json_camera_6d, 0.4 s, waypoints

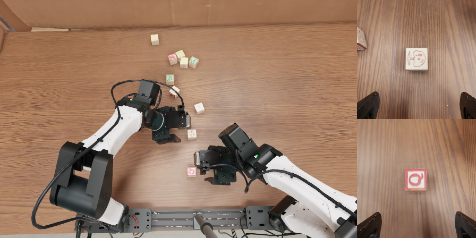R 94 158 815, -54 31 78, -3 -94 35, 69. L -6 36 861, 59 27 76, 3 93 -36, 70. Camera 903, -3 -34 -94
{"right": {"position": [0.094, 0.158, 0.815], "rotation": [-0.839, -0.171, -0.516, -0.027, -0.935, 0.352], "gripper": 0.069}, "left": {"position": [-0.006, 0.036, 0.861], "rotation": [0.807, -0.230, -0.545, 0.026, 0.934, -0.356], "gripper": 0.070}}

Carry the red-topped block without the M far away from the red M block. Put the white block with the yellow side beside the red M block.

{"right": {"position": [0.046, 0.180, 0.876], "rotation": [-0.842, -0.166, -0.513, -0.031, -0.935, 0.353], "gripper": 0.070}, "left": {"position": [0.045, 0.052, 0.919], "rotation": [0.804, -0.230, -0.548, 0.026, 0.935, -0.353], "gripper": 0.070}}
